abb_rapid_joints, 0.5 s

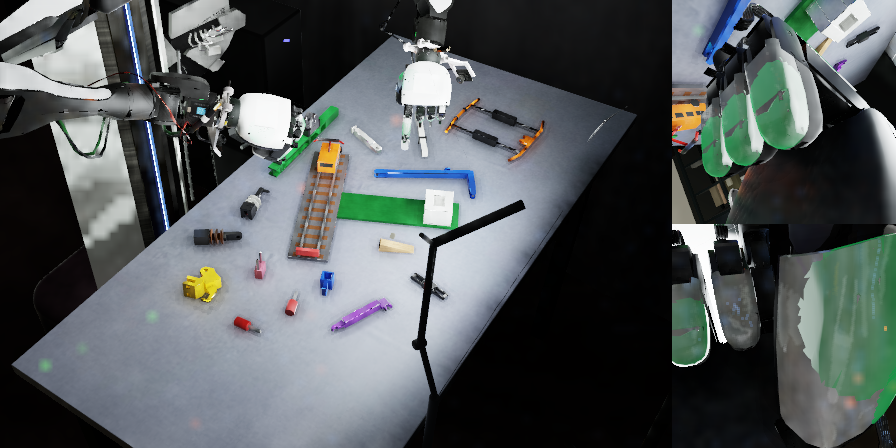R joints -29 -53 22 61 39 -100, 280 12 166, -22 83 -51, -96 -28 -4, 41, tips 34 104 73, 35 39 80, 22 75 8, 38 73 -4, 53 71 -16. L joints 40 -51 84 82 -48 -10, 397 282 73, -51 -13 -85, 55 -81 -21, 95, tips 20 -133 80, 21 -12 85, 19 -74 16, 36 -73 4, 52 -73 -7. Camera 999 -866 1044, -40 59 -70, 83 56 0
T_ROB_R: MoveAbsJ [-29.4,-52.6,22.0,60.6,39.4,-99.8], vmax, fine, tool0;
T_ROB_R: g_MoveTo 40.9;
T_ROB_R: Set_thumb [33.7,104.0,73.3];
T_ROB_R: Set_index [34.6,38.8,79.5];
T_ROB_R: Set_middle [21.8,75.0,8.3];
T_ROB_R: Set_ring [38.1,72.6,-4.4];
T_ROB_R: Set_little [53.3,70.8,-16.1];
T_ROB_L: MoveAbsJ [39.9,-51.0,84.0,81.9,-48.4,-10.3], vmax, fine, tool0;
T_ROB_L: g_MoveTo 95.0;
T_ROB_L: Set_thumb [20.0,-132.9,80.2];
T_ROB_L: Set_index [21.1,-12.2,84.8];
T_ROB_L: Set_middle [19.1,-73.8,16.0];
T_ROB_L: Set_ring [35.5,-73.3,4.2];
T_ROB_L: Set_little [51.8,-73.2,-7.4];

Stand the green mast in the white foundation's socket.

T_ROB_R: MoveAbsJ [-32.1,-73.9,26.2,67.1,60.5,-111.1], vmax, fine, tool0;
T_ROB_R: g_MoveTo 37.5;
T_ROB_R: Set_thumb [33.7,104.5,73.4];
T_ROB_R: Set_index [34.6,38.3,79.6];
